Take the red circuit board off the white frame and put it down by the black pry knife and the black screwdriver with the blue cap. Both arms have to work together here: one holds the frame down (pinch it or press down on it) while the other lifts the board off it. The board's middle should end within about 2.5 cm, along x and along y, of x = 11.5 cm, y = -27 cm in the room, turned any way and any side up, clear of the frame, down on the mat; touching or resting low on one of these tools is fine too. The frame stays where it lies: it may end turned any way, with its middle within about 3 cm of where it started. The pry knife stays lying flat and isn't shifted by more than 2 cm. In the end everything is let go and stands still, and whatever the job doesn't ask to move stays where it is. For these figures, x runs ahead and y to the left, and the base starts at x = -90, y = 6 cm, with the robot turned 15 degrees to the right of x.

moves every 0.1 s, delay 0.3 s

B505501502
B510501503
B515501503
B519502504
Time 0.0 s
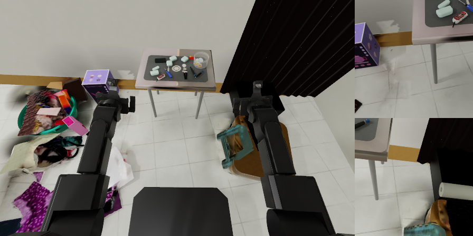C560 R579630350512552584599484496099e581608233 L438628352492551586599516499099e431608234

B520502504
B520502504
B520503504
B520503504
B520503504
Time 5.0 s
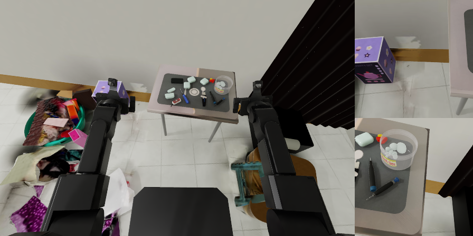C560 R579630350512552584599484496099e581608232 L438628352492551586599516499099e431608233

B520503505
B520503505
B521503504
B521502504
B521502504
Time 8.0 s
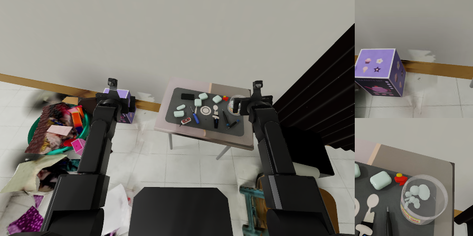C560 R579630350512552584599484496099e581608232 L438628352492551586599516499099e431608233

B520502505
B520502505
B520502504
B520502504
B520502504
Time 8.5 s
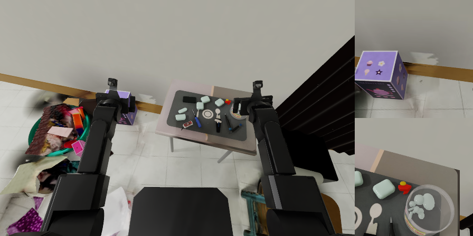C560 R579630350512552584599484496099e581608232 L438628352492551586599516499099e431608233

B520502504
B521502505
B521502505
B521502505
B521502504
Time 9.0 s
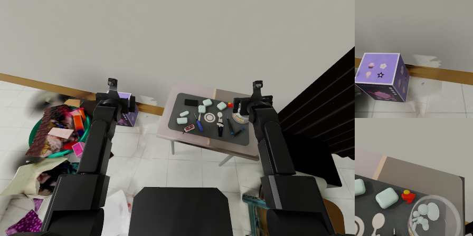C560 R579630350512552584599484496099e581608232 L438628352492551586599516499099e431608233

B520502504
B520502504
B520502504
B520503504
B520503505
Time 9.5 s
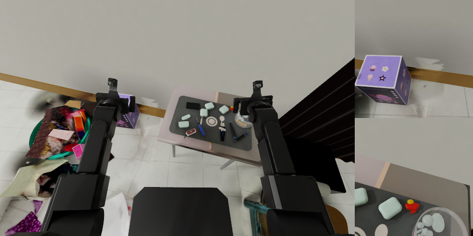C560 R579630350512552584599484496099e581608232 L438628352492551586599516499099e431608233

B520503505
B520502505
B520502505
B521502504
B521502504
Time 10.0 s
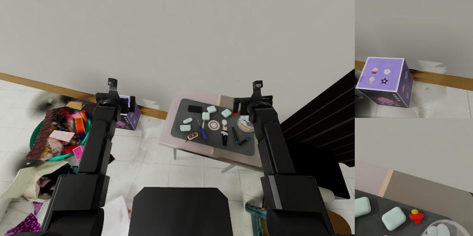C560 R579630350512552584599484496099e581608232 L438628352492551586599516499099e431608233

B521502504
B521502504
B520502504
B520502504
B520502505
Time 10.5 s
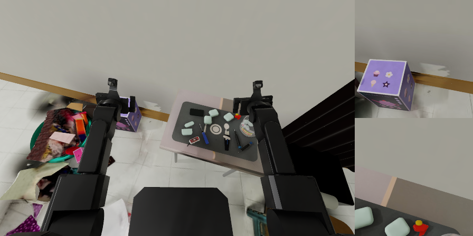C560 R579630350512552584599484496099e581608232 L438628352492551586599516499099e431608233

B520502505
B520502504
B520502504
B520502504
B520502505
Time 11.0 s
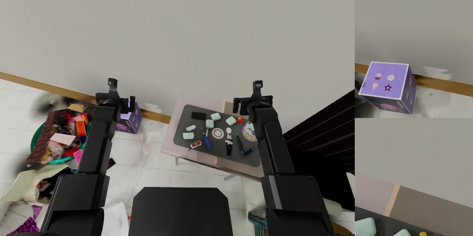C560 R579630350512552584599484496099e581608232 L438628352492551586599516499099e431608233

B521502505
B521502505
B521502504
B520502504
B520502504
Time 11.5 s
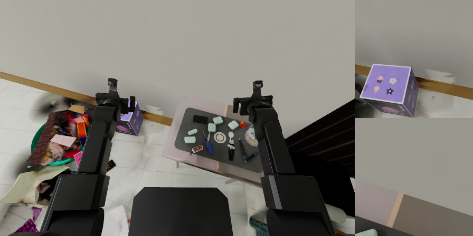C560 R579630350512552584599484496099e581608232 L438628352492551586599516499099e431608233

B520502504
B520502504
B515502503
B511501502
B506501501
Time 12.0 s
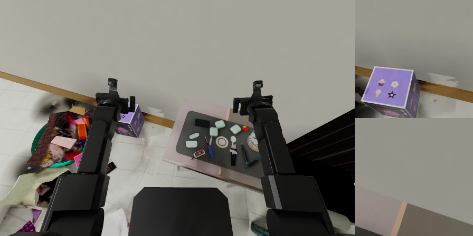C560 R579630350512552584599484496099e581608231 L438628352492551586599516499099e431608233

hold
hold
hold
hold
R498503498500497500460 L503503498500501500460
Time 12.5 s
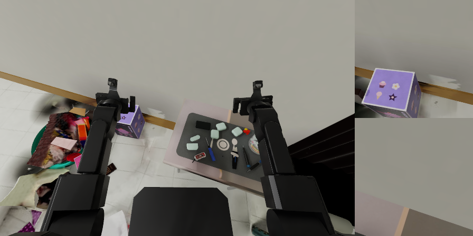C560 R579630350512552584599484496099e581608232 L438628352492551586599516499099e431608233

R496504496499495500460 L507505495499503500460
R495508492498491499463 L514509490498506500462
R494512487498487498483 L521513484498508500483
R490518480496482498500 L528519477497511499500
R486521477495478498500 L532521473496513499500
R487522476495476497500 L535522470496515501500
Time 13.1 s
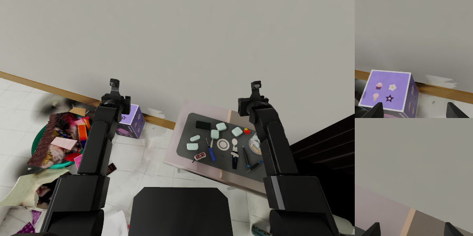C560 R576631349502553585598483509046e586606231 L443629350498551586598516493045e430608231

R487523476494476497500 L538523469496517500500
R487527475493476497500 L540525468496517500500
R486527474494476498500 L538525468496516500500
R487526477494476497500 L539526467495517500500
R488523480495476497500 L538527466495517501500
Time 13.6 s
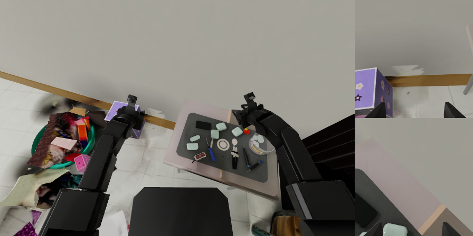C560 R566638338467558574584483552046e600600229 L462639336522555580593513466045e429608224

R488518485496476497500 L538527466495517501500
R490519484496476496500 L538531465494517501500
R489521482495476496500 L537532465495516502500
R489522482495476496500 L536533465495516502500
R488521483496476497500 L537535464494516501500
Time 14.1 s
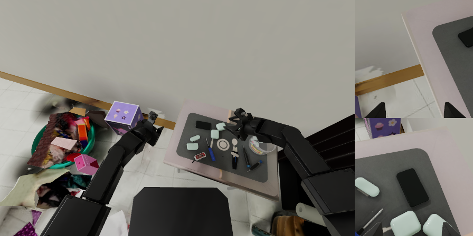C560 R555649326439564547551486585046e609593237 L484648322546558567578509439045e428608221

R489522482495476497500 L536536466494516501500
R490526482495476496500 L534536471495515501500
R490528482495476496500 L533534476496513501500
R489530483495478497500 L531529484497511500500
R484531484496480498500 L528528486497510499500
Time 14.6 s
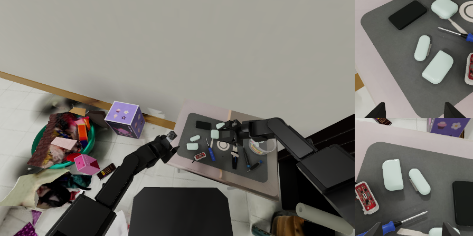C560 R547659315428568511507491599046e609588253 L502663305561563548558506419045e429608224

R486530486496483497500 L522527487497508500500
R491529488496485497500 L518526488497507501500
R495524492497488497500 L517520490498506500500
R497520494498491497500 L515517493498505501500
R498514497499494498500 L511512496499503501500
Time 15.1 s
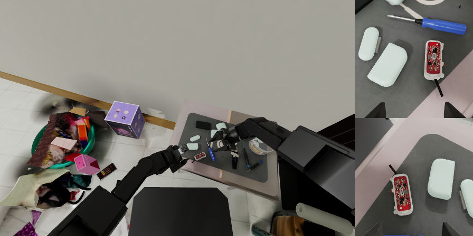C560 R541672306430569482472497596046e601585269 L513675297568564535544502410045e433609230

R500511498499495497500 L510508497499503500500
R500505502500497498500 L507504498
R500501504 L505502502
R500500504 L505500502
R500500503 L505500502
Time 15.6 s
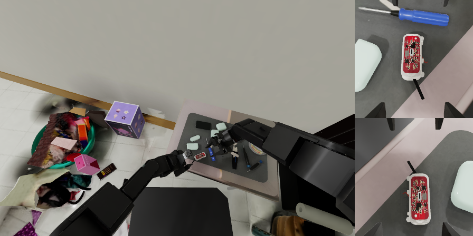C560 R539679303434570472462500592046e592585276 L516680294570565530540500408045e436609233

R500500503 L505500502
R500499503 L505500502
R500499503 L505499502
R500499504 L505500502
R500500504 L506499502
R500500504 L505499502
R500500503 L505499502
R499499503 L506499502
R499499503 L505499502
R499499504 L506499502
R499499503 L505499502
R499499504 L505499502
R499499504 L505499502
R499499504 L505499502
R499499504 L505499502
R499499504 L504500501
R499500503 L502501501
hold
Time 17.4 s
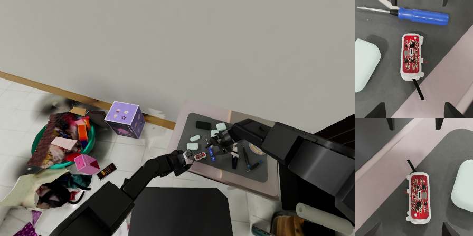C560 R540679303434570473462500592046e592585276 L517680294570565530540500408045e436609234

hold
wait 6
R498502499 L503501501
R496503499 L505503503
R493507498 L511505506
R491510497 L514507508
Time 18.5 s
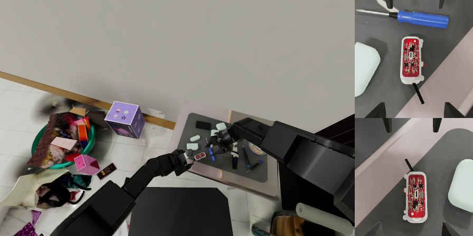C560 R539679304435570473461500592046e591585277 L518681295570565530539500408045e438609235

R490512495 L515508509
R490512494 L514510509
R493512494 L510512507
R495512493 L508513504
R498510493 L503510502
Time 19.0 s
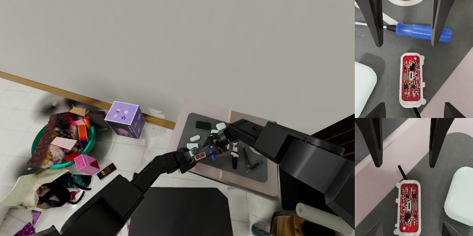C560 R534682304434571473461499592046e586587278 L525683298571564530539500408045e443610240

R500509493 L500510500
R500508494 L500510501
R500509494 L500510501
R499509494 L501509500
R500509494 L500509500
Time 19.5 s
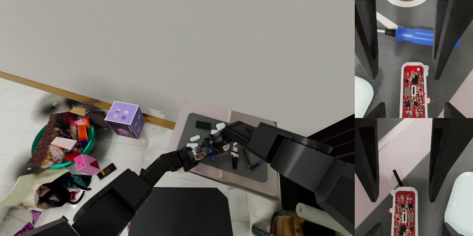C560 R532685304434571473461499592046e581588279 L528687300570565530539500408045e448609245

R501507495 L499507499
R502506496 L499505500
R501505497 L499505501
R501504497 L499503501
R500502498 L499502500
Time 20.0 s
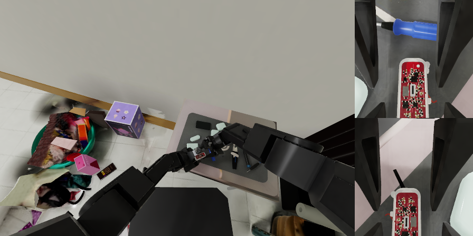C560 R532688303434570473461499592046e577589280 L528690300570565529539500408045e450609247

R501501498 Le498499504
R501501498 Le498499504
L496502501
R501501498 L493502503
R501501498 L493503502
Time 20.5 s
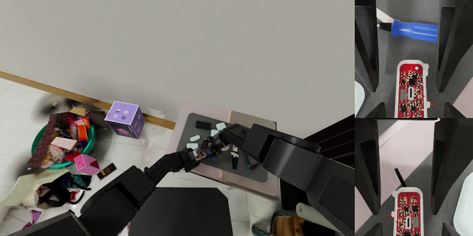C560 R532689303435571473461500592046e576589280 L530690299571564529538499408045e451608248

R501501498 L494503501
R501501498 L494503501
R501501498 L493503501
R501501498 L493503501
R501501498 L493503501
L493503501
L493503501
L494502501
L494502501
L495502501
L496502501
L496502501
L495502500
L495502501
L496502501
L496502500
L496502501
L496501501
R501502499 L495502501500500501495
R502502499 L495502501500500500495
R503502499 L494502502500500500492
R504502499 L493503502500499501492
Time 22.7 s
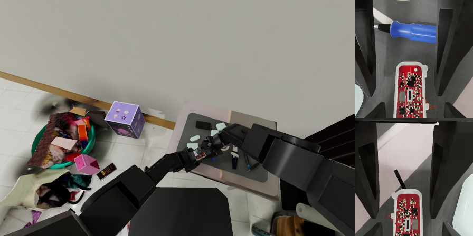C560 R531688303434570473461499592046e576589280 L529690300571565529538500408044e451608249

R503502498 L493502502500499501492
R502502498 L494502501500500500492
R502502498 L495502501500500500492
R503503498 L495502501500499501492
R503502498 L495502500500500501492
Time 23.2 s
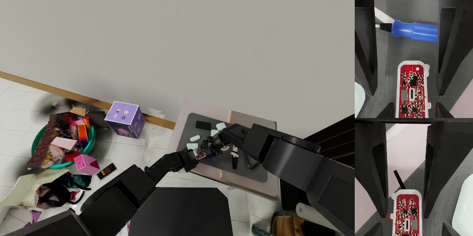C560 R531688303434570473461499592046e576589280 L529690300571564529539500408028e451608249

R502502498 L496501500500500500492
R502502498 L495502500500500501492
R503503498 L495502500500500501495
R503503498 L496502500500500500506
R503503498 L496502500
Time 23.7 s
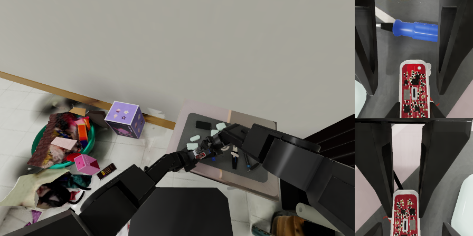C560 R531688303434570473461499592046e576589280 L529690300571564529539500408022e451608249

R504503498 L495502500
R504502498 L495502501
R503502498 L495502501
R501502498 L495502501
R502502498 L495502501
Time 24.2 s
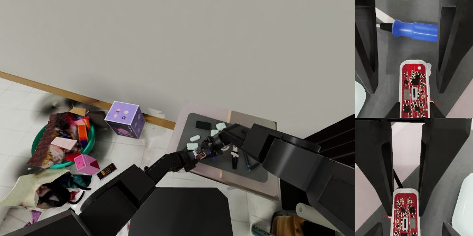C560 R531688303434570473461499592046e576589280 L529690300571564529538500408022e451608249

R502502498 L495502501
R502502498 L495502501
R501502498 L497502500
R501502498 L498501500
R502502498 L498501499
R502502498 L498501499
R502502498 L498501500
R501502498 L499501499
R501502498 L499501499
R501502498 L499501499
R502502498500501500495 L499502499
R501501499500501500495 L499502499
R500500499500500500492 L499502499
R501500501500500500492 L499502499
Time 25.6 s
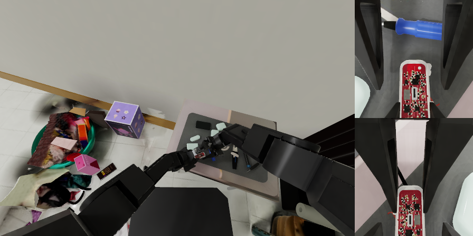C560 R532689302434570473461499592045e576589280 L528690301571564530539500408022e450608250

R500499502500500501492 L499502499
R500499503500501500492 L499502499
R501499503501501500492 L499502499
R499498503501500501492 L499502499
R500499502500500500492 L499502499
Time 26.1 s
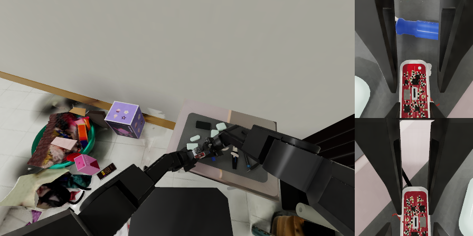C560 R532689302434570472461500592029e576589279 L528690301571564530539500408022e450608250

R500499502500500500492 L499502499
R499498502500500501492 L499502499
R499498502500500501495 L499502499
R499499502500500500495 L499502499
R500499503500501500506 L499502499
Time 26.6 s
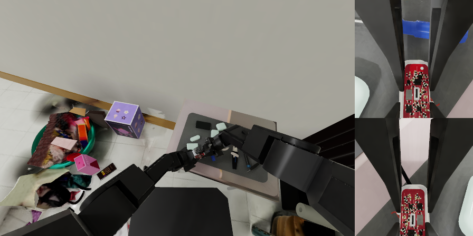C560 R532689302434570473461499592019e577589279 L528690301571564530538500408022e450608250

R500499503
R500499503 L499502499
R500499502 L499502499
R501499502
R499499502 L499502499
R500499502
R500499502 L499502499
R500499502
R500499502
R499499502
R499499502 L499502499
R499499502
R500499502 L499502499
R500499502
R499499502
R499495502
R500491502
R502484502
R502479501
R504477500501505502500
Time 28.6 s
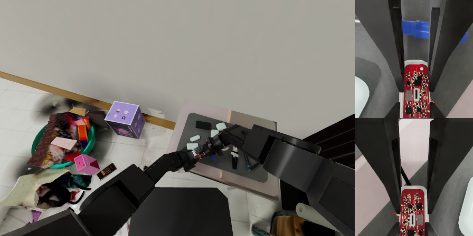C560 R532688302436571472461501592019e580589278 L528690300571564529538500408022e450608250

R506477500501511503500 L499502500
R512484500501516503500 L499502500
R515491501502519503500
R517494501502522502500
R520495500501525502500
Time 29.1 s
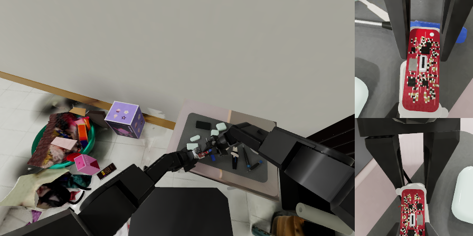C560 R537680302433572482475501597019e594589268 L528690300571564529538500408022e450608250

R524495502501527502500
R527495503502528501500
R527495503502529501500
R527495501502529502500
R527495502502529502500
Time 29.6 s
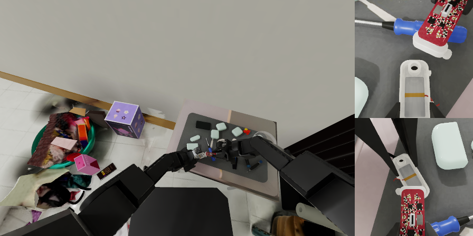C560 R548680301432572514521501598019e604594246 L528690300571564529538500408022e450608250

R528494503502529501500
R526494503502529501500
R523493503502529502500
R519494502502528503500
R520494502502528502500
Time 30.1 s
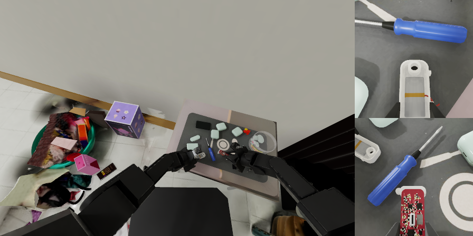C560 R565680301450572548569499573019e605597222 L528690300571564529538500408022e450608250

R522494503502528501500
R519494503502526502500 L499502500
R516495503502523502500
R517495504502522502500
R514502503502519502500
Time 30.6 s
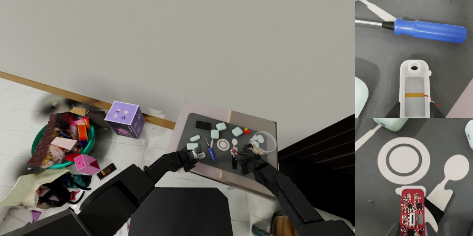C560 R577680300480572567595499530019e597601207 L528690300571564529538500408022e450608250

R512508502502516501500
R506516501500509501500
R503521502500504501500
R502516506
R499510510 L499502500
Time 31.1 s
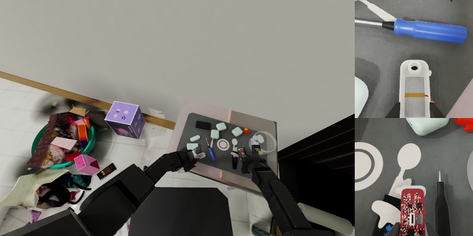C560 R584683299499571571600499502019e588604203 L528690300571564529538500408022e450608250

R497503510
R497500509
R497497509
R497496510
R497496510
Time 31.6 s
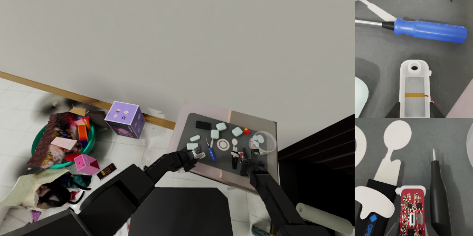C560 R586689298501571570600500499019e587605205 L528690300571564529538500408022e450608250

R497496510
R497496510
R497496510
R497497509
R499498506
R500500502
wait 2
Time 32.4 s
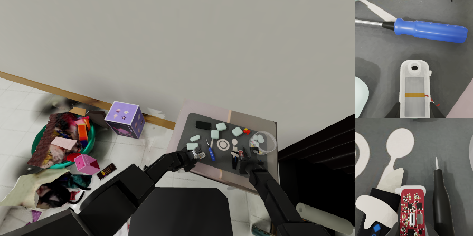C560 R585688300500570571600500500019e587605206 L528690300571564529538500408022e450608250

R500501500
R501503500 L499502499
R502504499
R502504499
R501504500
R501504501
R501503501
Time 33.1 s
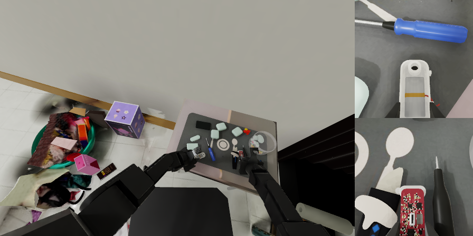C560 R585689300500570571600500499019e587605206 L528690300571564529538500408022e450608250

R500503500
R500503500
R500503500
R499502501
R499502501
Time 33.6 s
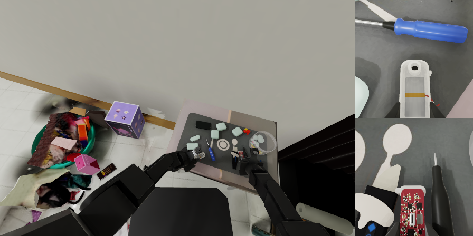C560 R586690300501570571600500499019e587605207 L528690300571564529538500408022e450608250

R499502501
R498502501
R498503500
R498503500
R498503499
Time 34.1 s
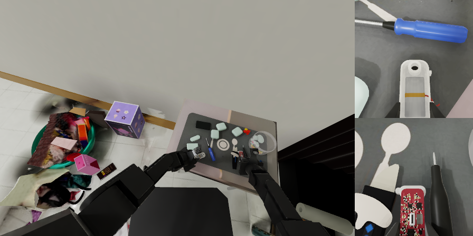C560 R586691300501570571600500499019e587605208 L528690300571564529538500408022e450608250

R498503499
R498503499 L499502499
R498503499
R498502499
R498502499
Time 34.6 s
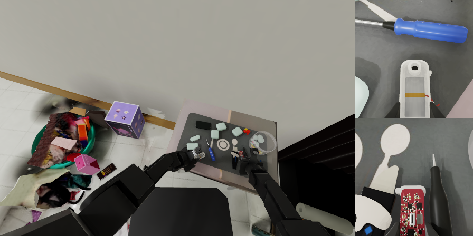C560 R586691300501570572600500499019e587606208 L528690300571564529538500408022e450608250

R498502499
R498502499
R498502499
R498502498
R500500500
hold
R500499500
hold
R500499499501500500514 L499502499500499501520
R501499499501500500511 L499501499500499501520
R501500499500500500506 L502499498500500499513
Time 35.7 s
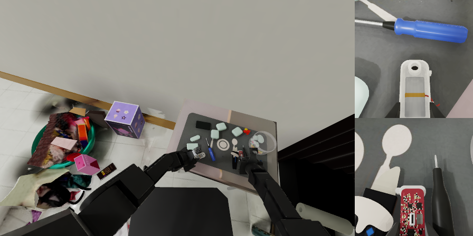C560 R586691301501570571600500499019e587606208 L528691300571564529538500408022e450608250

L504498498
L504498498
L504498497
L504498497
L504498498
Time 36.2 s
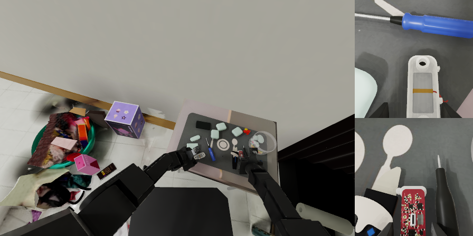C560 R586691301500570571600500500029e587605207 L527691302569565531539502408041e449608249

L504498498
R501496498 L503494497
R501492497 L502490497
R501482495 L500481496
R502477491 L501474494500500497500
R503472484 L497465493501499496500
R506468481 L492461494502499495500
R507471480 L490464494503500495500
R508475481 L490470495503500496500
